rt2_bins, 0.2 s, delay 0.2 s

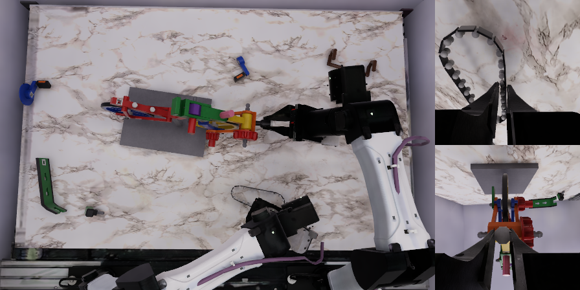R 406 -133 171, 4 59 -81, -100 10 2, 19. L 196 -117 50, -2 -21 -98, -91 41 -7, 7. Camera 301 0 853, 8 -1 -100, 0 -100 1

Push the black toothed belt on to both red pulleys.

0 128 128 128 128 128 128 255 135 133 133 116 109 139 255
